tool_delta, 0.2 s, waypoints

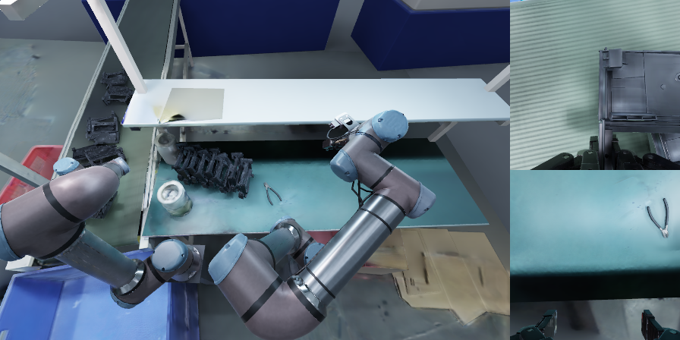R 338 613 490, 3 88 48, -100 1 4, 88. L -742 998 439, -2 100 0, -100 -2 4, 15. Camera 1032, 2 85 53, 100 -2 0

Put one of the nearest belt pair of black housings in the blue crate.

L504502451499499500485
